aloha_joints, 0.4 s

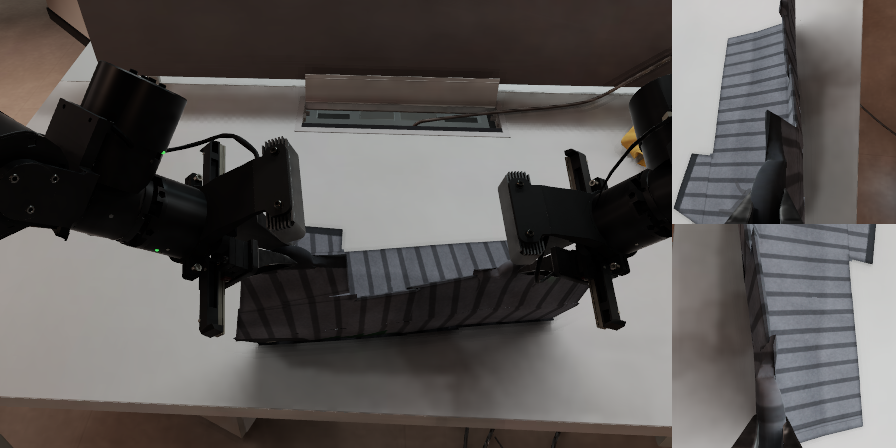R joints 2 93 86 -63 -30 -90, 357 -203 182, 25 50 -83, 95 4 31, 11. L joints -31 83 76 -38 21 48, 308 36 230, 33 -68 -65, -94 -15 -32, 11. Camera -33 -36 608, 71 5 -70, 7 -100 0
[-0.539, 1.445, 1.330, -0.661, 0.373, 0.841, 0.13, 0.042, 1.624, 1.497, -1.095, -0.521, -1.570, 0.12]

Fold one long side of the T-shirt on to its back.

[-0.594, 1.370, 1.230, -0.611, 0.331, 0.787, 0.00, 0.035, 1.555, 1.395, -1.065, -0.528, -1.578, 0.00]
